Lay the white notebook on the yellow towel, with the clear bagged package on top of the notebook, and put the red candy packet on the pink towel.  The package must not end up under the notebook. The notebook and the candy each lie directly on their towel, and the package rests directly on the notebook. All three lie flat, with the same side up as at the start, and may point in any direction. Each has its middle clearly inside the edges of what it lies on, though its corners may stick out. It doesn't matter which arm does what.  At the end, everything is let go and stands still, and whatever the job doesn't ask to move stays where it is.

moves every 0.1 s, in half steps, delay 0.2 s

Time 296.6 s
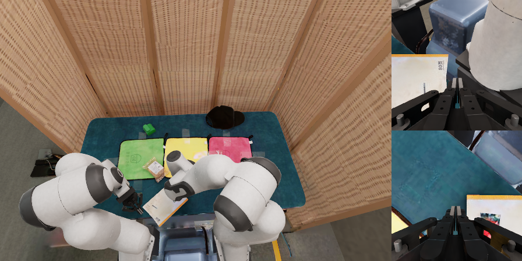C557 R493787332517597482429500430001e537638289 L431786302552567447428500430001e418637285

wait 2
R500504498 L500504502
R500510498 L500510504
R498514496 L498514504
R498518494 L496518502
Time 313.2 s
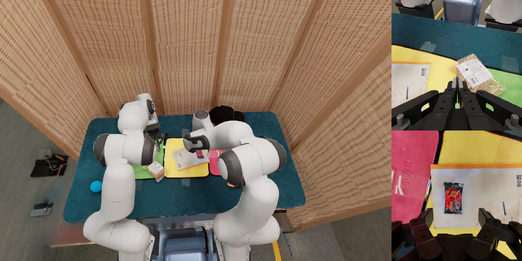C557 R509783397499600497405498470068e546646316 L447772388524566429406499466001e438666334

R500522500 L490486493
R500516500 L494486494
R500510500 L498488494
R500508500 L498490494
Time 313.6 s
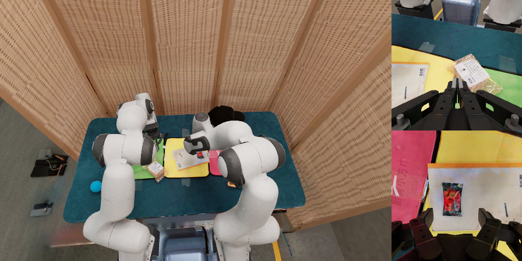C557 R508786397499600498405498470068e546647318 L445771388525566429406499466001e437665333

R500506500 L498490494
R500506500 L498490494
R500506500 L498492494
R500506500 L500494496
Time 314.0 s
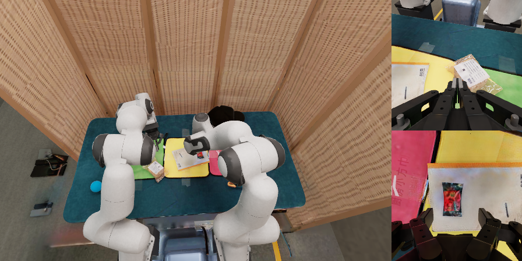C557 R508786397499600499404499471068e546647318 L445771388525566429406499466001e437665333

L500498496
L502500498
L504504500
L504504502
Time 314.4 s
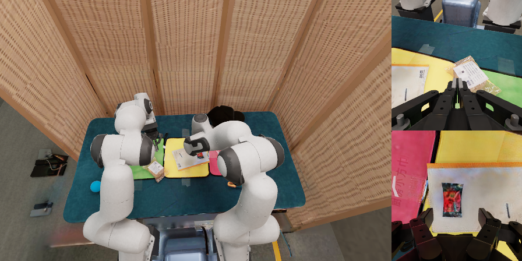C557 R508787397500600499404500471068e546647318 L445770387525566429406500466001e437664332

L502504504
L500504504
L500504506
L500504506
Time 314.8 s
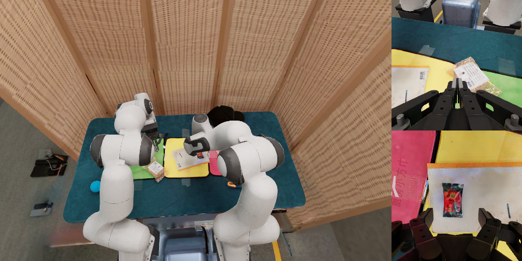C557 R508787397500600499404500471068e546647318 L445770386525566429406500467001e437664332

L500504506
L500504504
L500504504
hold
hold
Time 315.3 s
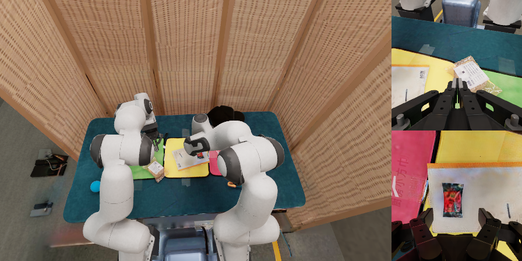C557 R508787397500600499404500471068e546647319 L445770387525566430406500466001e437664332

hold
R504512498
R508526495
R511540493502502500500
R511548491
R509550491
R505544492
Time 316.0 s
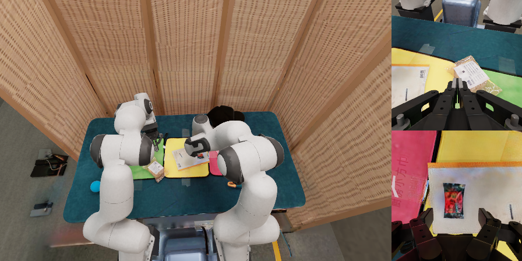C557 R510790397500600500404500471068e546648320 L445770387525566430406500466001e437664332

R502534494
R500524496
R500520498
R500520498e483508509
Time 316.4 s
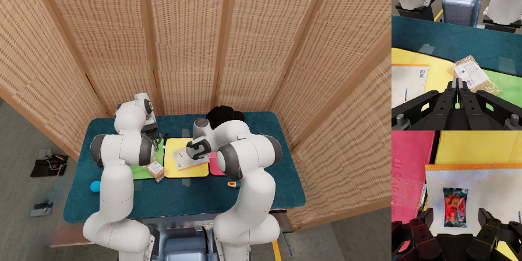C557 R510795396500600500404500471068e546650323 L445770387525566430406500466001e437664332

R500522498e481510509
R500524498
R496518498
R498512498
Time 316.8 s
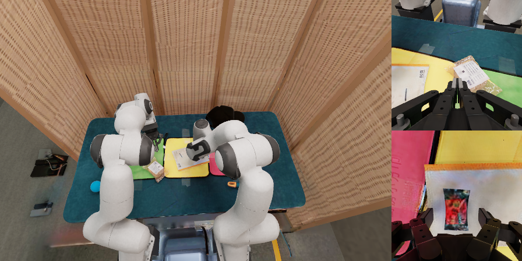C557 R511797396501600500404501471068e544651324 L445770387525566430406500466001e437664332

R498508500
R498504500
R498504500
R498504500
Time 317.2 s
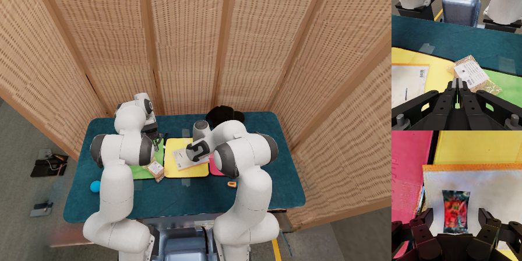C557 R511798396501600500404501471068e544652325 L445770387525567430406500466001e437664332

R498504500
hold
hold
hold
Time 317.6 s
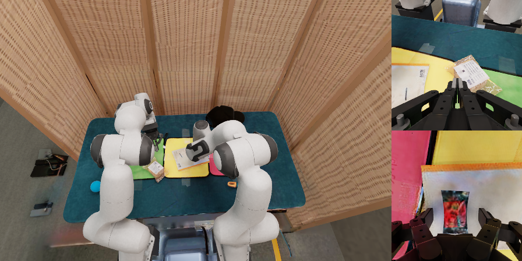C557 R510799396500600500404500473068e543652325 L445770387525567430406500466001e437664332

hold
hold
hold
R500500502500500500460
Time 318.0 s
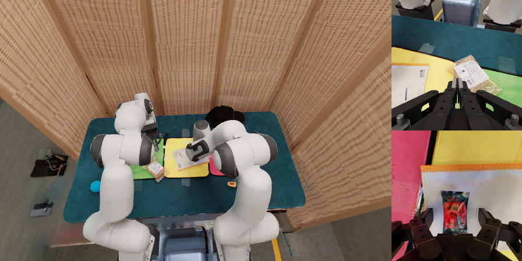C557 R510799396500600500404500472068e543652325 L445770387525567430406500466001e437664332

R500500500500500500460
R500500500500500500460
R500500500500500500460
R500500500500500500460
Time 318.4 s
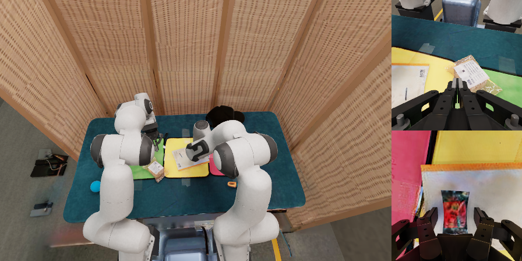C557 R510799396500600500404500472046e543652325 L445770387525567430406500466001e437664332

R498502498498500500461
R498502498498500500461
R498502498498500500461
hold
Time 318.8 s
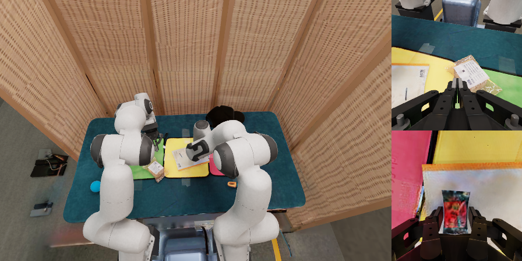C557 R511799396500600500404500472039e543652325 L445770387525567430406500466001e437664332

hold
hold
hold
hold
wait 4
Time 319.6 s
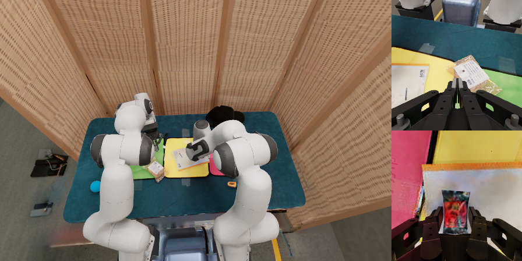C557 R511799396500600499404500472039e543652325 L445770387525567430406500466001e437664332

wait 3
R502476498
R504450496
R534438497
R568430497
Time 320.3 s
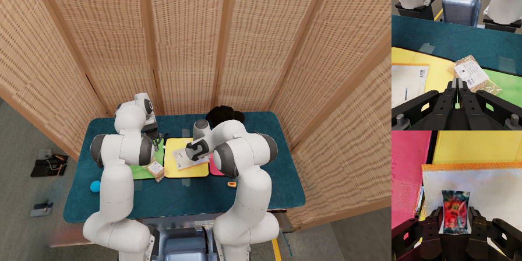C557 R510798396500600498404499472039e544651324 L445770387525567430406500466001e437664332

R594428497
R613442490
R618456483
R616466479
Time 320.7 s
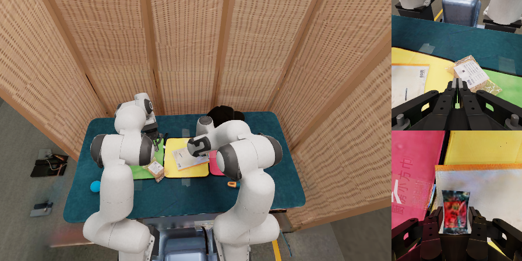C557 R518792398499600498404498472039e547649321 L445770387525566430406500466001e437664332

R614474477
R614476479
R612476480
R614480482
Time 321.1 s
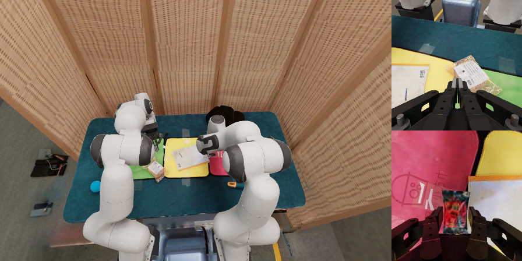C557 R533791397499600497404498472039e552647318 L445770387525566430406500466001e437664332

R613482484506500498490
R611486484506500498490
R581486486506500498490
R567496487508500497490
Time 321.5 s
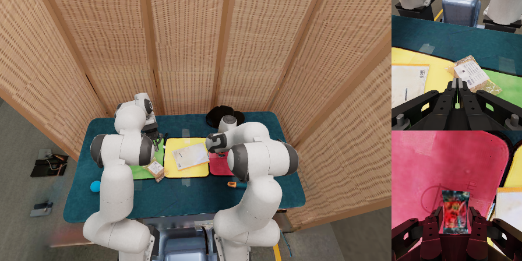C557 R548791396499600496404498471039e555646317 L445770387525566430406500466001e437664332

R555504488508500497490
R551512490508500497490
R551516490506500498490
R547514493506500498490
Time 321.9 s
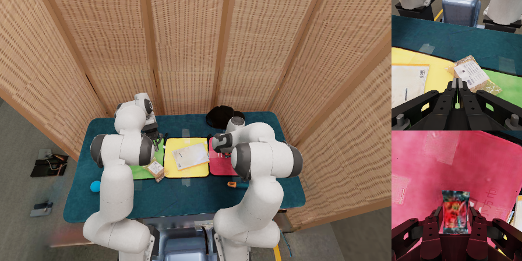C557 R556792395499600497404498471039e558646317 L445770387525566430406500466001e437664332

R536514497506500496490
R526514498506502496490
R518514499506500496490
R516514499506500496490
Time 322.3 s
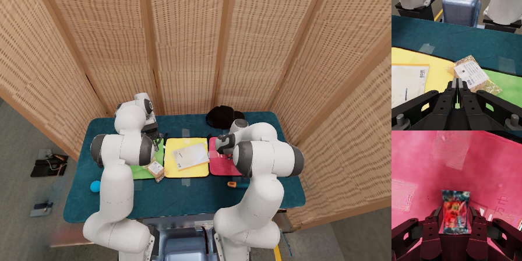C557 R560796394498600497404497472039e560648319 L445770387525566430406500466001e437664332

R516512501506500496490
R518512501506500496490
R518508503506500494490
R518502503506500494490
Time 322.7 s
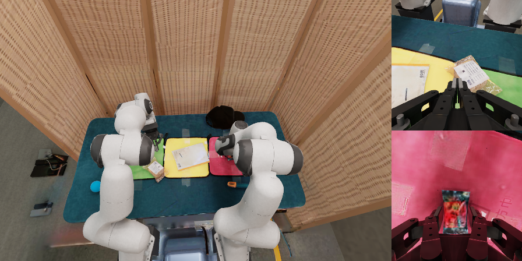C557 R559799394498600497404497472039e560649321 L445770387525566430406500466001e437664332

R518496503506500494490
R516494505506500494490
R516494505506500494490
R516494505506500494490
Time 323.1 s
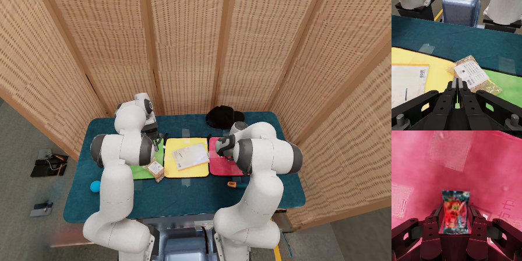C557 R560800394498600497404497472039e561649322 L445770387525566430406500466001e437664332

R516494505506500494490
R514494501504502496490
R508494499
R502494496
R498494494
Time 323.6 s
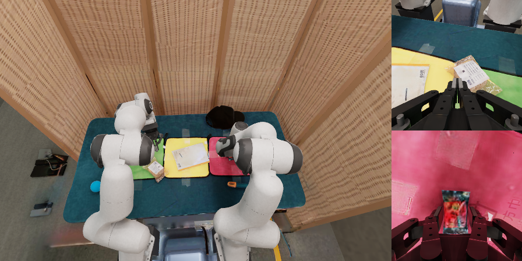C557 R562800395500600499404499471039e561649322 L445770387525566430406500466001e437664332

R498494494
R498494496
R500494496
R500492498
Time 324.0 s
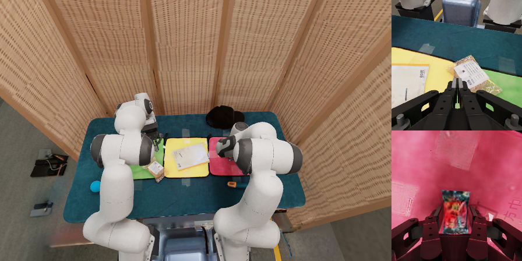C557 R561800394500600499404499472039e560649322 L445770387525566430406500466001e437664332

R500494498
R500496498
hold
hold
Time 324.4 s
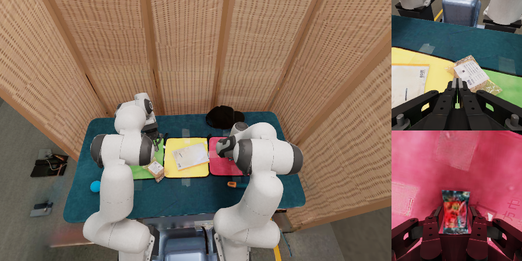C557 R562799394500600500404500472039e560649321 L445770387525566430406500466001e437664332

R500502500500500500525
R500502500500500500525
R500502500500500500525
R500502502500500500518
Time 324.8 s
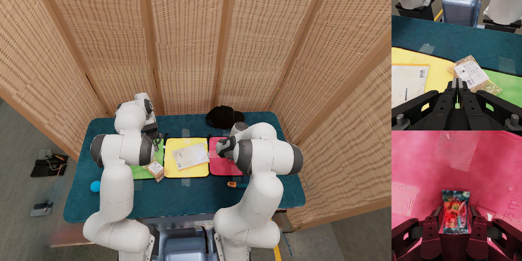C557 R562799394500600500404500472050e560649321 L445770387525566430406500466001e437664332

R500502502500500500509
hold
hold
hold
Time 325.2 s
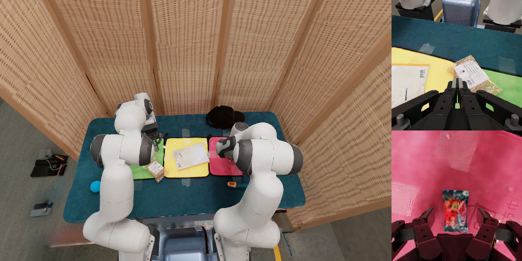C557 R562799394500600500404500472064e560648320 L445770387525566430406500466001e437664332

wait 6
R500498502
R500494502
R500478502
R500460502
R500436502
R500418498
R498430494
R497450490
R497472488
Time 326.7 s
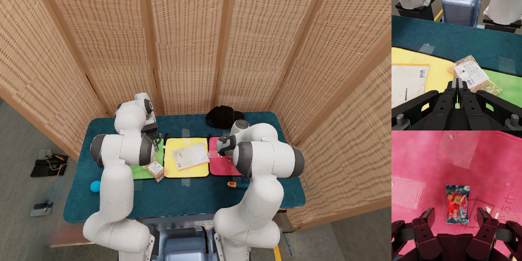C557 R562790396501600501404502472064e559646316 L445770387525566430406500466001e437664332

R497488484496498504500
R497496482496498504500
R497496484496500504500
R499494488
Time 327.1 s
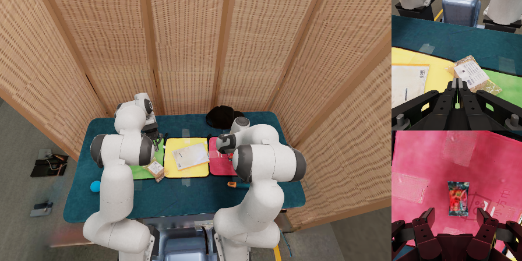C557 R562789396501600501404501472064e558644313 L445770387525566430406500466001e437664332

R501492492
R500492496
R500494498
hold
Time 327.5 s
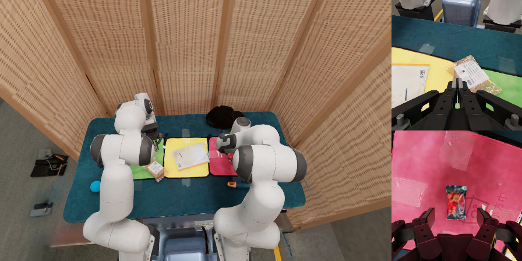C557 R562788394500600500404500472064e558644313 L445770387525566430406500466001e437664332

hold
hold
hold
hold
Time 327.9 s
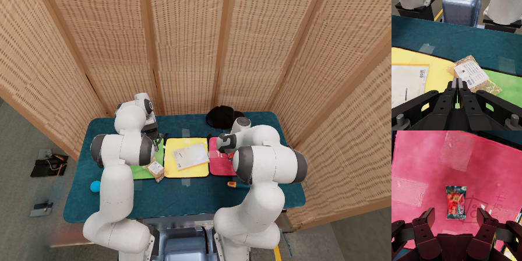C557 R562787394500600500404500472064e558643312 L445770387525566430406500466001e437664332

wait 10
R494476500500500500460 L498500498500492504499
R488450497500500500460 L494502498499486510499
R463440487502484500460 L488502495499472516499
R437436479504468500460 L486504493498464520499
R446452478504470498460 L491504491501468516499
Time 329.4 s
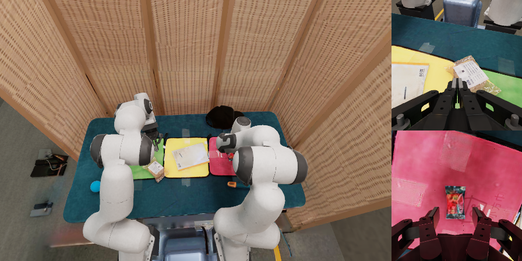C557 R559784394500600500405500469036e557642309 L444770387526566430408495461001e436663332

R434468465506464498469 L491508491503464516499
R429480459506458498478 L493510491504460520499
R419486454508452499487 L491512491504454522499
R411488455512448499500 L491512491502452524499
